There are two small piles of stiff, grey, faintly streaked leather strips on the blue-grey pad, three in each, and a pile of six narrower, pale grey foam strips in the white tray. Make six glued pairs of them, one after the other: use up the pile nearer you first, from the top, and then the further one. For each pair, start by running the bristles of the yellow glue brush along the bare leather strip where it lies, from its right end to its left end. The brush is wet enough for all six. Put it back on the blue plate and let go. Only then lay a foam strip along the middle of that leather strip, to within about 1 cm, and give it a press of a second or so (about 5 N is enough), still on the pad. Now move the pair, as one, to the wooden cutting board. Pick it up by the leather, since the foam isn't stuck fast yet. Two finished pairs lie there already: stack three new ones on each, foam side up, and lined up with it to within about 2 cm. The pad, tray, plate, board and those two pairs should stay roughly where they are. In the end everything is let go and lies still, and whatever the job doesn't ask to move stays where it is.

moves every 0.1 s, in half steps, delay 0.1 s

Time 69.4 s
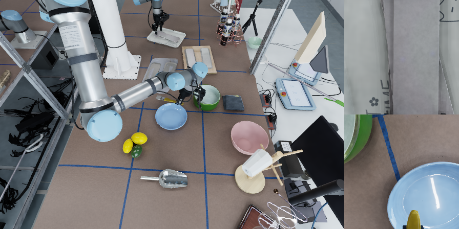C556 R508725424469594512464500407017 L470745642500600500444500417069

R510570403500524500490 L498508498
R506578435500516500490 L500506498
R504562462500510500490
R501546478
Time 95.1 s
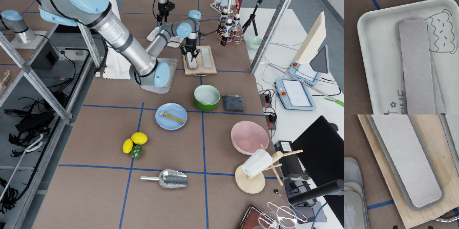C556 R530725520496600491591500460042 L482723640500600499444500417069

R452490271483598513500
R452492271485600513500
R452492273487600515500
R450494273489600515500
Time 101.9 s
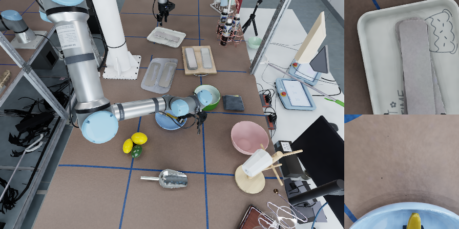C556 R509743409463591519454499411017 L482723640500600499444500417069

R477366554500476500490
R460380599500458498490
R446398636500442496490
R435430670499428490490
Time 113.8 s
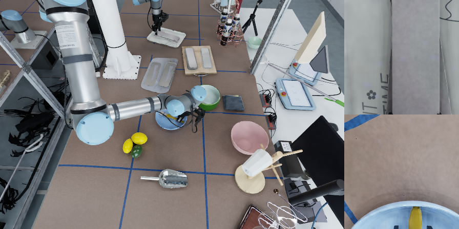C556 R510742409472595515452500412040 L469743641500600500452500412057

R471390514511500521500 L507424457500518500500
R475392512511500519500 L515446413500536500500
R479396509509500515500 L522466372500552500500
R489420509507500510500 L528480332500568500500
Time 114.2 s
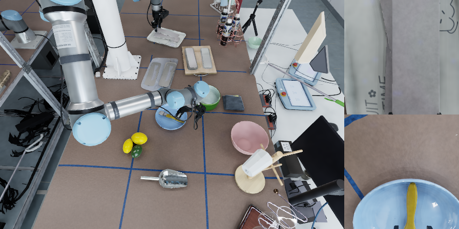C556 R507732410466592518453499412040 L469735637500600500446500416057

R494444504 L532490304500578500500
R498466502 L535494285500586500500
R500482502 L536496277500588500500
R500490500 L536498271500590500500
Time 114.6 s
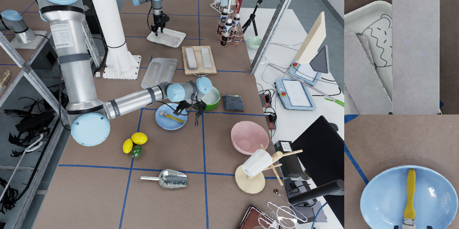C556 R506724411463591520453500412040 L474734612500600500420500439057

R500494500 L536498269500592500500
R500496500 L538498269500592500500
L538498267500594500500
L536502275500590500500
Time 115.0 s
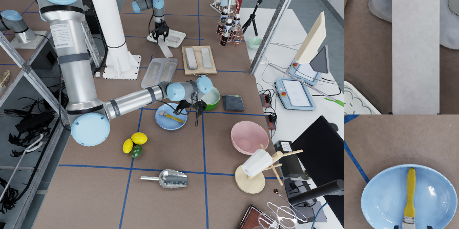C556 R506723411463591520453500412040 L478734588500600500405500469057

L535506283500588500500
L527510316500574500500
L523512348500560500500
L513510395500542500500
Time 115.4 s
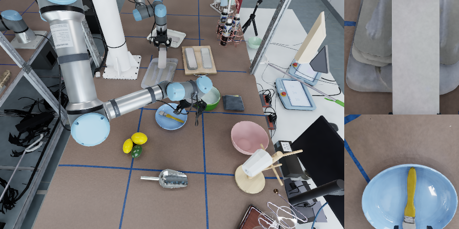C556 R506723411463591520453500412040 L482735563500600499400500504057

L508508433500526500500
L504504462500514500500
L501502480500508500500
L499502490
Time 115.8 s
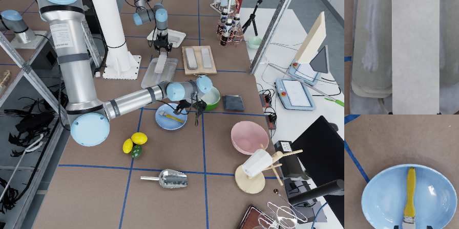C556 R506723411463591520453500412040 L484735553500600499402500518057

L500502494
L498502496
hold
hold
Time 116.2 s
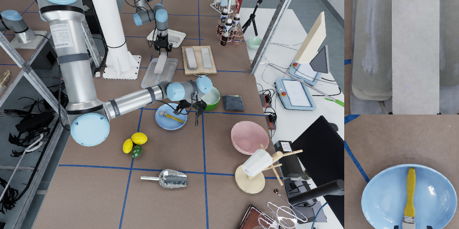C556 R506723411463591520453500412040 L484736552500600499402500519057

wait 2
L494500492
L487500487
L468502472
L451504457
L434518444
L424534433
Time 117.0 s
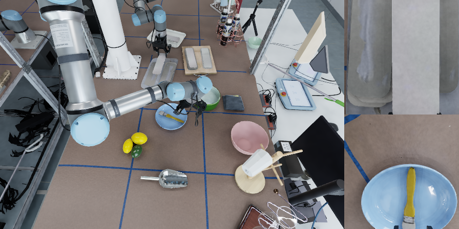C556 R506723411463591520453500412040 L480736549500600499402500519057

L426552435
L430568438
L447566453
L462560466
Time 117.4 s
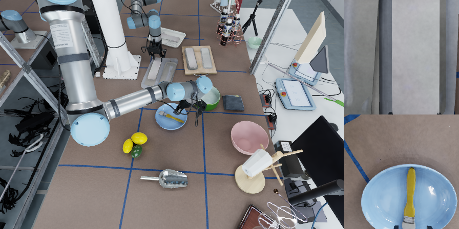C556 R506723411463591520453500412040 L472741542500600500402500519057

L477544481
L487532489
L494522494500500500512
L498514498500500500512
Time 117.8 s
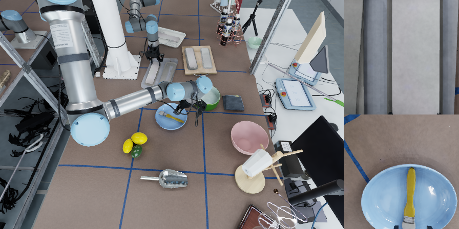C556 R506723411463591520453500412040 L468747539500600500402500519057

L500510498500500500512
L500506500500500500512
hold
hold
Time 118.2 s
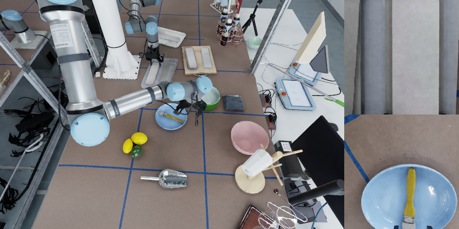C556 R506723411463591520453500412040 L468749538500600500402500519069

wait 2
R500500504 L502488500
R498500506500498498500 L502478500
R488500531498484496500 L502448500
R477500554496472494500 L502418502
R460500597495450488500 L505394522500492500500
